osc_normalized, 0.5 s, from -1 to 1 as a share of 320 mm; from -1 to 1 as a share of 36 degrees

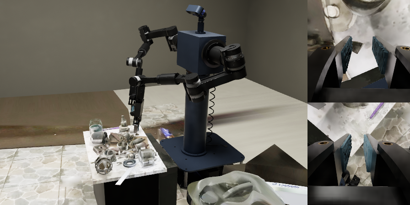R 397 -174 95, 24 26 -94, 59 -80 -7, 18. L 426 -25 33, 11 -6 -99, -51 -86 -1, 31. Camera 951 1737 894, -32 -88 -34, -94 34 0

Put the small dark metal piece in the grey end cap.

[0.000, 0.000, 0.000, 0.000, 0.000, 0.000, 0.56, 0.007, 0.010, -0.008, 0.000, 0.000, 0.000, 0.25]
